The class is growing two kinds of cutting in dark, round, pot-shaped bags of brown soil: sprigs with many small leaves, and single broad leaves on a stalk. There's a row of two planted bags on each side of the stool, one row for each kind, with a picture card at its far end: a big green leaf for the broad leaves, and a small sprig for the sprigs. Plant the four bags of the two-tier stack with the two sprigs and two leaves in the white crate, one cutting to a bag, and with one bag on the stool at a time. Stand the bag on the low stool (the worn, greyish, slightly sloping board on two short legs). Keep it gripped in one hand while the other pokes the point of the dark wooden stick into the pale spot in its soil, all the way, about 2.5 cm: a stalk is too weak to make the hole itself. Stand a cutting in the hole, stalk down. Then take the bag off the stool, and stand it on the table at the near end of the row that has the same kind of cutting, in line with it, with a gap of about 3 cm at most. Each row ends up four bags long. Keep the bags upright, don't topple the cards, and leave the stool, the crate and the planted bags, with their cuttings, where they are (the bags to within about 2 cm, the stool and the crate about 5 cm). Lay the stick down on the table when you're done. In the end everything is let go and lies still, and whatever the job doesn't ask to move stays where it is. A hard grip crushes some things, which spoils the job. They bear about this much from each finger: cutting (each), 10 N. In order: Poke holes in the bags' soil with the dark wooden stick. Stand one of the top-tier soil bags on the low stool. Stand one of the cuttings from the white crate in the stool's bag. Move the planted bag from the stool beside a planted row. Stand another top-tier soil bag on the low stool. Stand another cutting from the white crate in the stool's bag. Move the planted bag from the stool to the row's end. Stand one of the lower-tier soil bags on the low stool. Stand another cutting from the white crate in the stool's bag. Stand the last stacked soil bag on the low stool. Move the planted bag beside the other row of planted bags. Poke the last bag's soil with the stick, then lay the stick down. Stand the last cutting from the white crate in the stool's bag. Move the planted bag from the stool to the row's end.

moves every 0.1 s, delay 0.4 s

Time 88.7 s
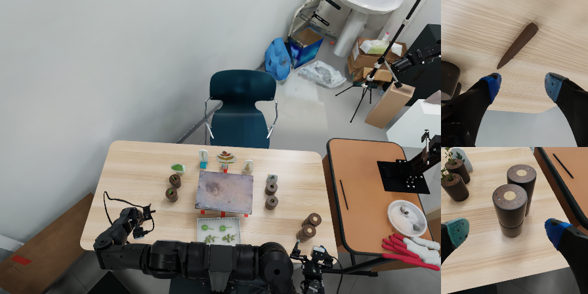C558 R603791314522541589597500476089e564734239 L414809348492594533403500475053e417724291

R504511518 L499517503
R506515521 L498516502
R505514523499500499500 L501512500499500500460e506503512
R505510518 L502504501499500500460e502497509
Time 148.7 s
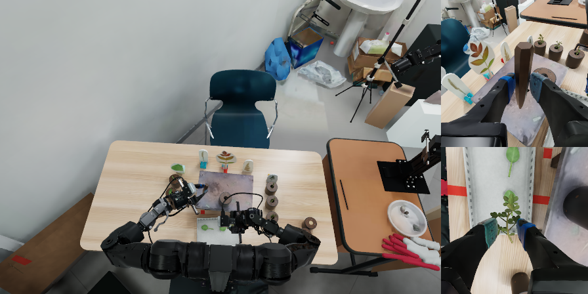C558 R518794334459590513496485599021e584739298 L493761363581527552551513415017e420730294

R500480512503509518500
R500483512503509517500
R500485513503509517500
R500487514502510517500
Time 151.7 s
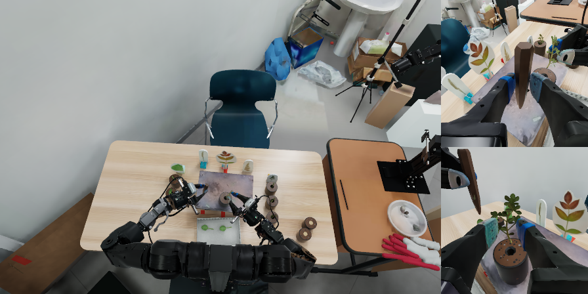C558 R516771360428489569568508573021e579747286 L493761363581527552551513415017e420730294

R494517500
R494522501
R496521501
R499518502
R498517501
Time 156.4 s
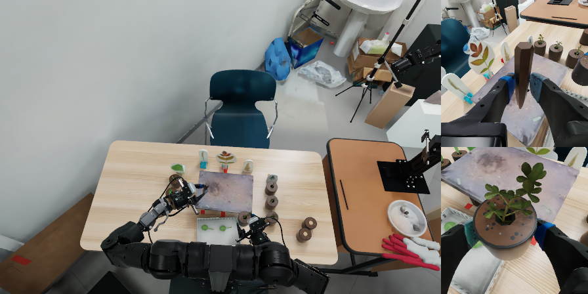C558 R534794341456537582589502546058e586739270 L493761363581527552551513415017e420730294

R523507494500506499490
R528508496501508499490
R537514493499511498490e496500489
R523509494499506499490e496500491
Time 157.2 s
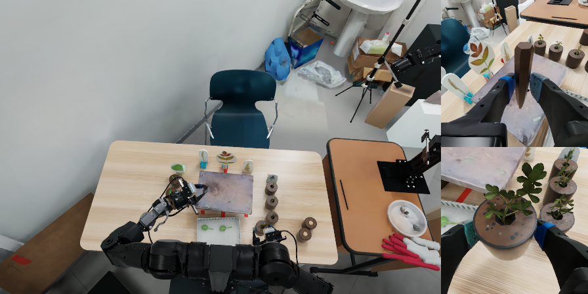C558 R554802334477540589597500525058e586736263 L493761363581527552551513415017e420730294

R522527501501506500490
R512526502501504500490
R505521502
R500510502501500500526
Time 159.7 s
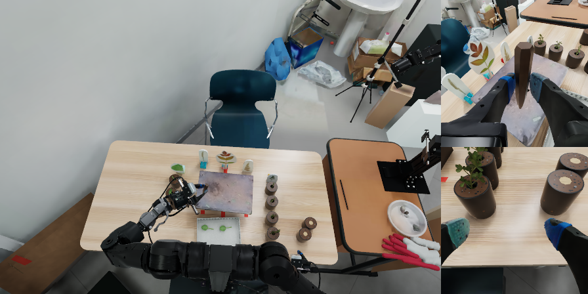C558 R585809310507542591600502492088e583734254 L493761363581527552551513415017e420730294

R514499503500504500500
R511498503500503499500
R510498504500503499500
R509497505
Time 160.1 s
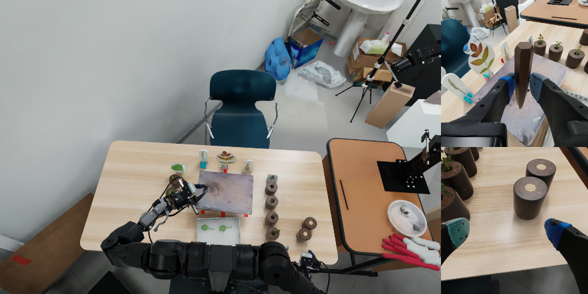C558 R596807312515541590598501483088e583733254 L493761363581527552551513415017e420730294

R509497506501502499500
R510497506
R510497505500502499500
R509498504
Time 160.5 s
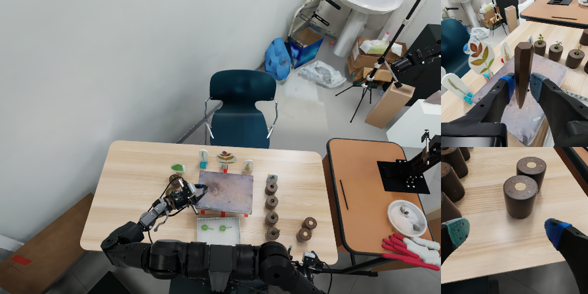C558 R599807312519542589598501479088e584733254 L493761363581527552551513415017e420730294

R506498503
R504498502
R503498501
R503499501
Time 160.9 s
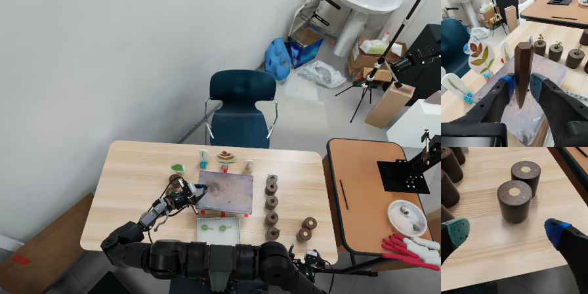C558 R601807313521542588597501476088e584733254 L493761363581527552551513415017e420730294

R503499501
R503499501
R502499501
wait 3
R502504506
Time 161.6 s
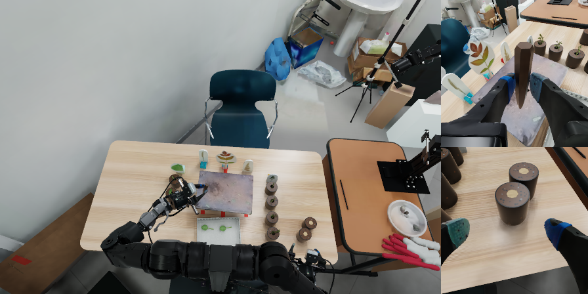C558 R602807314521541588597501476088e584733255 L493761363581527552551513415017e420730294

R504508513
R505513521
R504518524
R505519526
R505518527
R503515521
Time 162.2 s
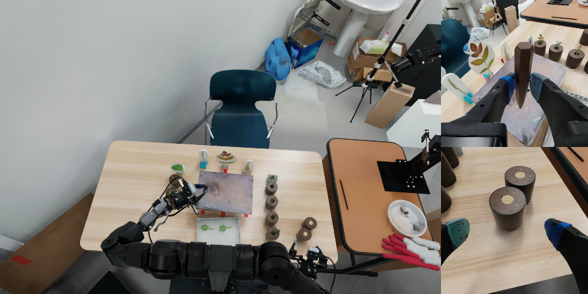C558 R605808318522541588597499476088e584735257 L493761363581527552551513415017e420730294

R502512516
R500508507500500501460
R498504502500500501460
R497503499500500501469
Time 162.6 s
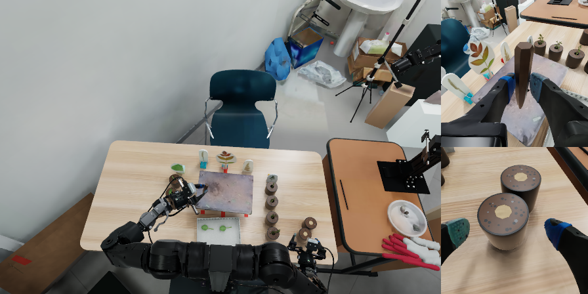C558 R608814328522541589597500476088e581743265 L493761363581527552551513415017e420730294

R497503498500500500488
R497503498500500500488
R496503499499500501488
R496492498
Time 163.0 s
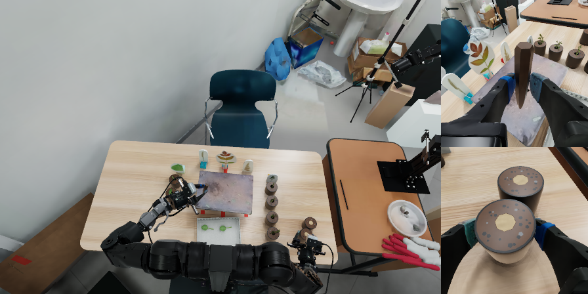C558 R609816331522540589597500476057e579746270 L493761363581527552551513415017e420730294

R496481497
R489470500501496500490
R486463507503494499490
R480464510504493500490
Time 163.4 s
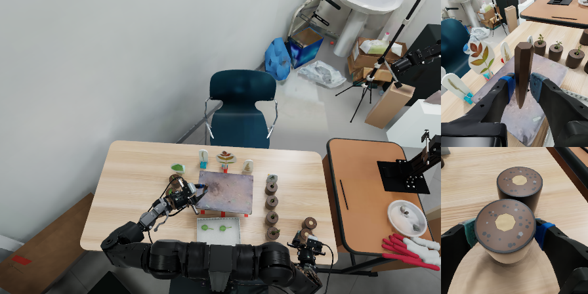C558 R609816331523541588597500475057e580745269 L493761363581527552551513415017e420730294

R478467510503493500490
R475469510503492500490
R473469512503491500490
R483477510503494500490
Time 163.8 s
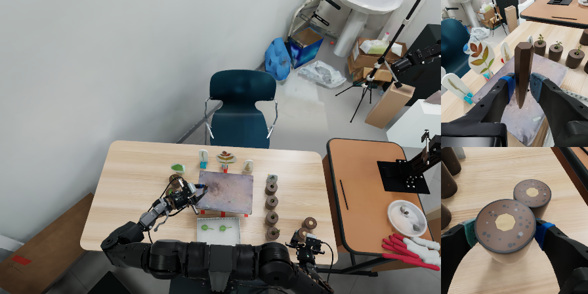C558 R603807330517543589598501480057e585736262 L493761363581527552551513415017e420730294

R482478510503494500490e504489498
R478476510503493499490e505487499
R471470513504490500490
R480478510503493500490
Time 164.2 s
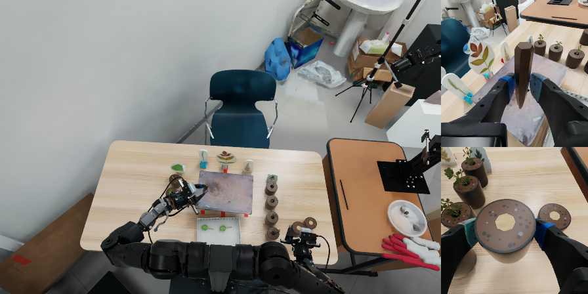C558 R594797334508541591600502491057e590728260 L493761363581527552551513415017e420730294

R479480510503493500490
R475480511503492499490
R468475514504489500490
R478480511503492500490
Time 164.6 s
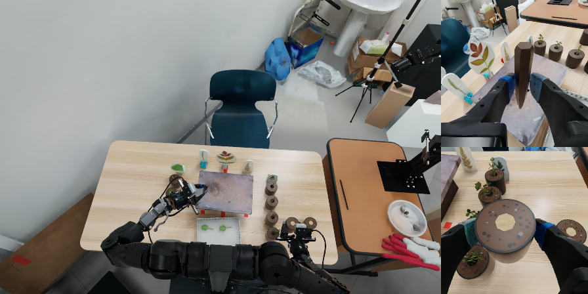C558 R585790337499540592600502500057e592723261 L493761363581527552551513415017e420730294

R477483511503492500490
R472484512503491500490e500502503
R465480515504489501490
R477483512505493501490
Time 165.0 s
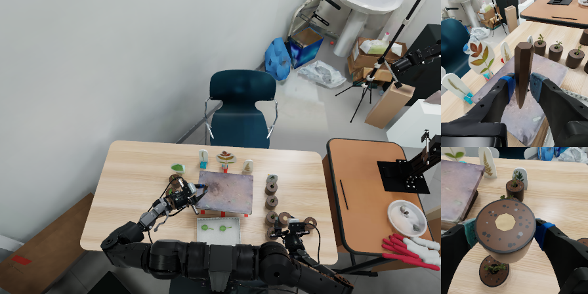C558 R575784340489539591599502511057e594720263 L493761363581527552551513415017e420730294

R475486512505492501490
R469489512503490501490
R462485515504489502490
R474487512504493502490
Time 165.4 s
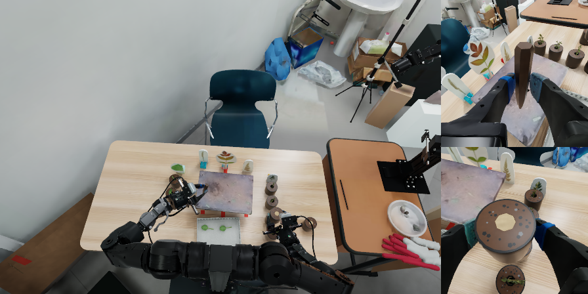C558 R566779344478539590597502523057e595720265 L493761363581527552551513415017e420730294

R473491511504492502490
R468495513504490501490
R462495515504488502490
R475494512503493502490
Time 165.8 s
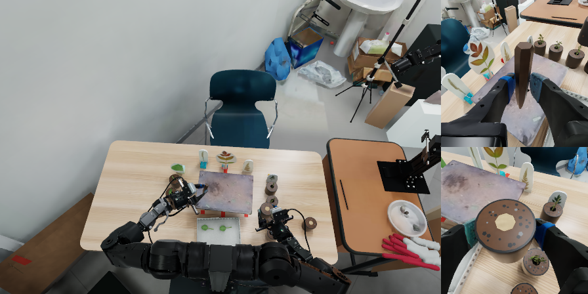C558 R555777348467537587594501535057e594724267 L493761363581527552551513415017e420730294

R476497512504493501490 L506498500
R470502513504491501490 L513497500500501499490
R464503514503489502490 L518495499
R477500511503493502490 L513496499
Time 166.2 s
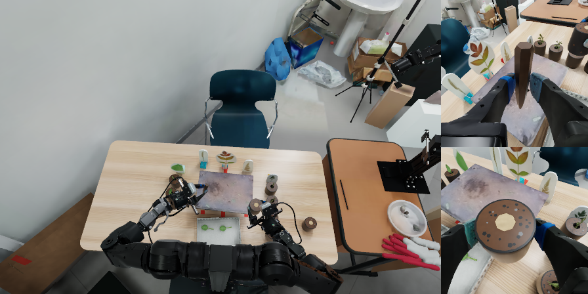C558 R543777352456536582588502547057e591732270 L493761363581527552551513415017e420730294

R478502511503493501490 L519495498
R472508512503491501490 L528494499
R465510513503490502490 L537490497
R477504511503494502490 L525492498
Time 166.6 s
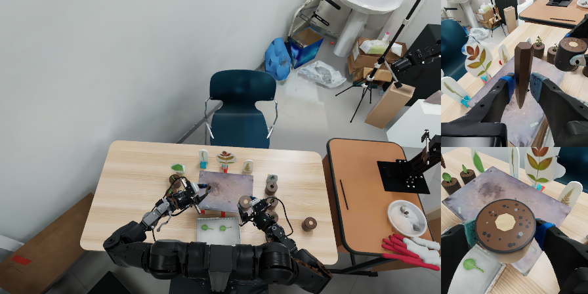C558 R532779356446534577582501558057e586740274 L497760362581526552551512415017e422733295

R482505509503495502490 L523494498501500498490
R484508509503495502490 L523497499
R482510508502495502490 L526496496
R486507507502496502490 L520496498
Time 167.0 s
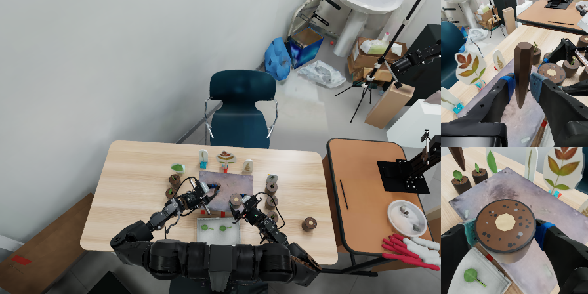C558 R521784360437533570574500567057e581746281 L507758361581526552551512415017e425737297

R489503506502497502490 L516497499
R493500505 L510498499
R496500504 L505501500
R497501503 L503504500
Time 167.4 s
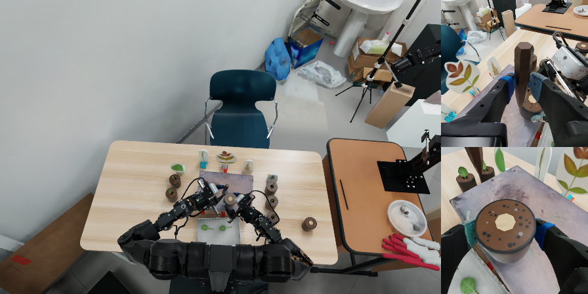C558 R515789362432532566570499572057e576749285 L515758361581525552551511415017e429741300

R498502502 L503506500
R497502502 L503507500
R497503503 L503508500
R498504502501499501490 L503508499
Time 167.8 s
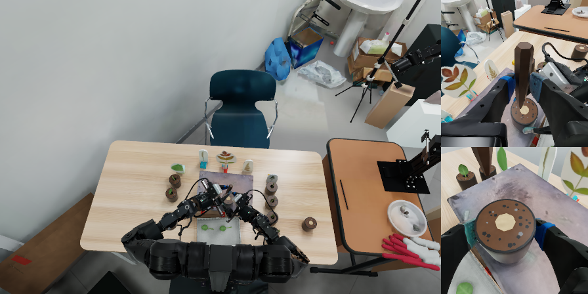C558 R514792363431532565568499573057e574751287 L518758360582525552551512415017e432743301

R499503500 L501505500
R500504499 L501502499
R500503499
R500503499
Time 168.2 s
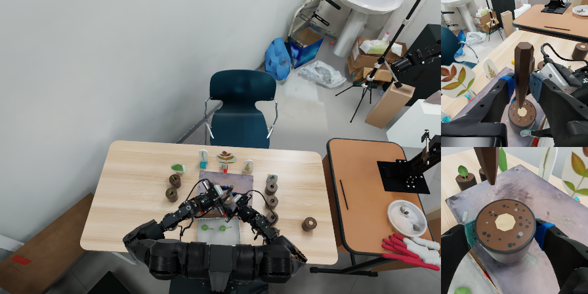C558 R513792364430529566568499573057e573751288 L519760360582525552551512415017e433743301

R500503499
R500503499
R500503500
R500502500
R501502500
R501502499
R501502499
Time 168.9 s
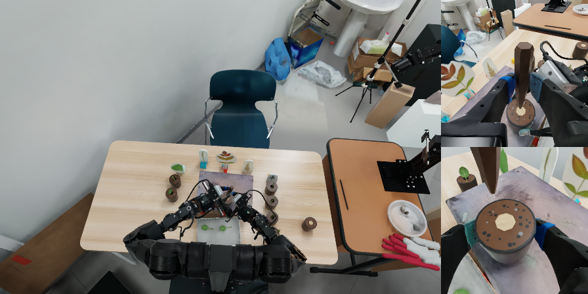C558 R512792365429528565568499574057e572752289 L519761360581525552551512415017e433744301

R501502499 L501507502501501500490
R501502499 L502515504502501499490
R501502499 L501521504
R501502499 L500523503
R501502499 L499520502498500501490
L498518501498500502490
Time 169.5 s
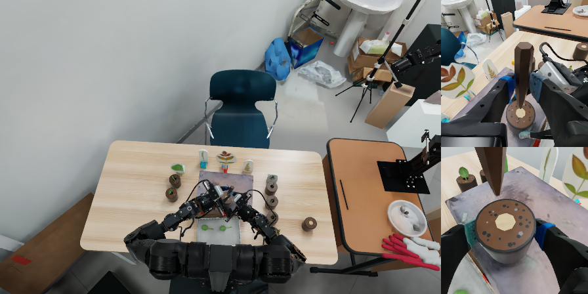C558 R512792365429528565568499574057e572752289 L520762361582523552551513415017e433744301

L498516500498500503490
L497520499497500504490
L496517499497500504490
L495521499497500505490
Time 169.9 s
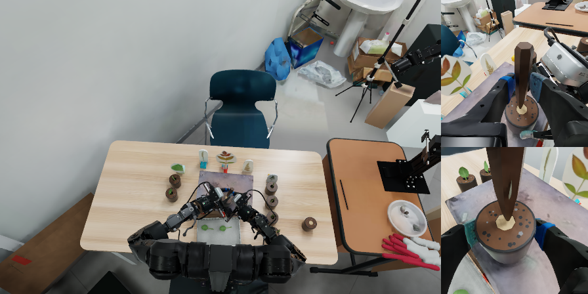C558 R512792365429528565568499574057e572752289 L520769362582523552551513415017e436746301

L495522499497500505490
L496517499497500504490
L496513499497499503490
L496513499498499503490
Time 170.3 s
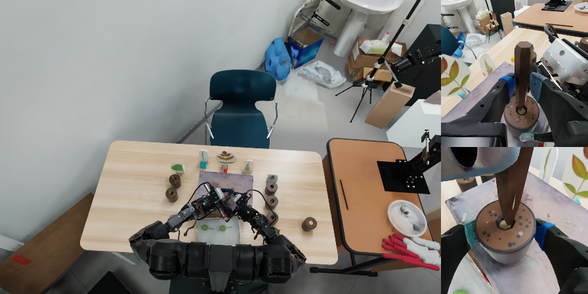C558 R512792365429528565568499574057e572752289 L520771362582523552550513415017e437747301

L495515499498499504490
L495517500497500504490
L495518499497500505490
L494517499497499505490
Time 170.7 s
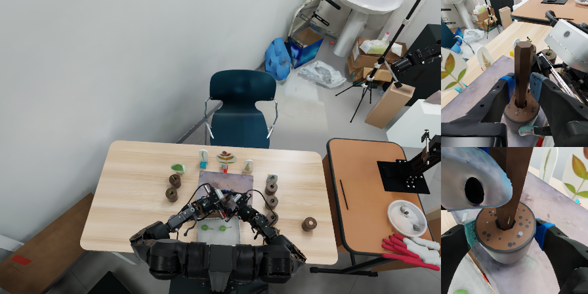C558 R512792365429528565568499574057e572752289 L520775362582525551550513414017e437747301

L494517498496499505490
L494517498496499505490
L494516498496499505490
L494516498496499505490
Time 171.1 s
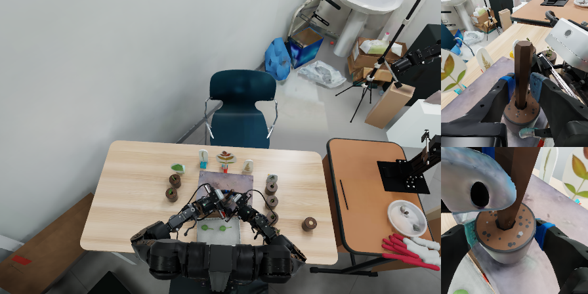C558 R512792365429528565568499574057e572752289 L520775362583524551549513414017e438747301

L494516498496499505490
L494517498496499505490
L494517498496499505490
R501500500 L497502498498500503490
R501499501 L501487498500500501490
R502498502 L502481499501501499490
R503498503 L495471497502502500490
R503498503 L487466495502502504490
R503498503 L487474497502501504490
R503498503 L481491496503502506490
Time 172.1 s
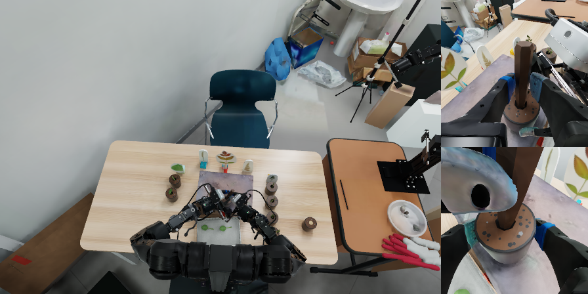C558 R512792364429528564567499574057e572752289 L520774362582526551550513414018e437747301

R503498503 L471506495502503510490
R503498503 L462510495503503513490
R503498503501501500526 L463509494503504512490
R502499502501501500526 L464510493503505512490
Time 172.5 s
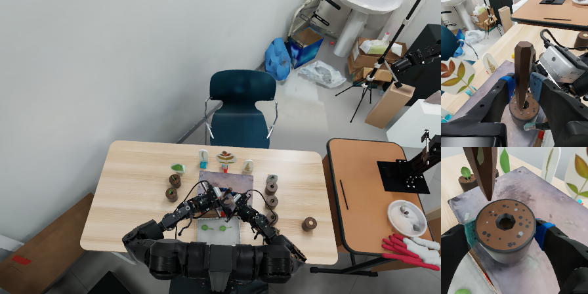C558 R512792364429528564567499574057e572752289 L517765360582528550547517413018e431742300

R499496502502500502519 L464511494502504512490
R495492501503499503500 L464512494501504512490
R496495501 L463513494501504513490
R497496500 L464513495502504513490e491485490
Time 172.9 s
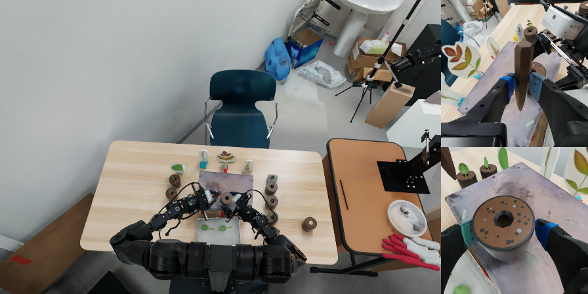C558 R513794364430531565568499574071e572751289 L503769358579539547539527412018e424735297

R502496496 L464513494501504513490e493487490
R508495491 L464513494500504512490
R513496489 L463513495500504512490
R519498485499500498500 L463514495500504512490
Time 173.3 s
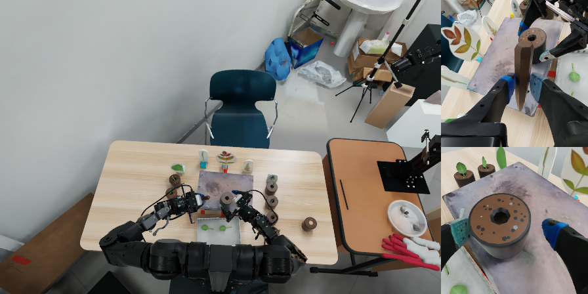C558 R514793365430530565568498573082e573751288 L490774355575551543527536411018e418727294

R522497480499498497500 L463515494499505513490
R524498478499498495500 L464515493498504513490
R519501481498496492500 L465515494498504512490
R513504484498495490500 L464514495498505512490
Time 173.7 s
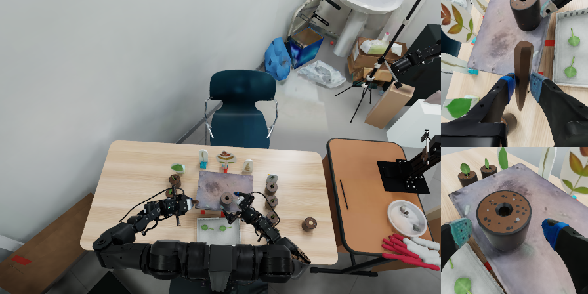C558 R516792361430529565567498574082e576749286 L476779353568562539515541410018e416722291

R511505487498494489500 L464515495498504512490
R510507486498494489500 L463515495498503512490
R510507485497494489500 L464515494497504513490
R508507485497494489500 L464515494497504513490
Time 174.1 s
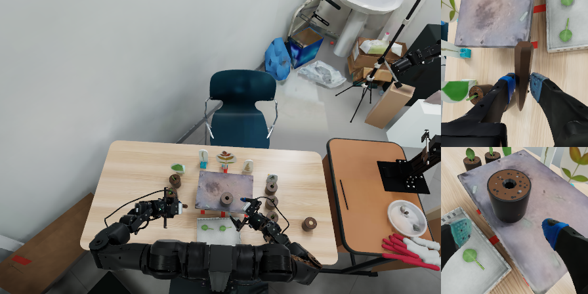C558 R524792353430537561564494576082e583744281 L463785350560573533501541409018e415719290

R507506487497493489500 L464514495497504512490
R506507487497493489500 L463516494497503512490
R506507488498494489500 L464516495497503511490
R504505490498494489460 L467516495496503511490
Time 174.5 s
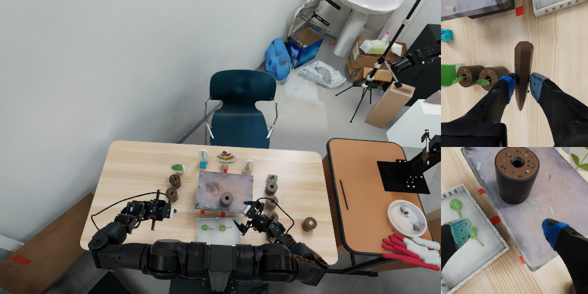C558 R528794349433549555557488581082e587740280 L450792348548583527487538408018e415718290

R503505490498494489460 L466516496496503511490
R503505491498493489473 L466516495496503511490
R502506491498493489492 L465517494495502512490
R501505492498494489500 L465517495495502512490
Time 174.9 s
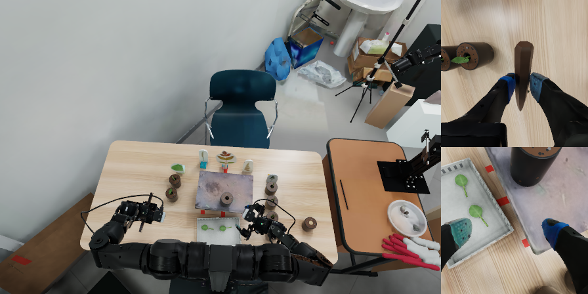C558 R530798343437562547548484586076e589737280 L436798346535591521476531408018e415718291

R499505492498494489500 L466517495496502511490
R498502495499496494500 L478510498498501506490
R496502497499496494500 L478510497497501507490
R496504495498494491500 L472514497496501509490
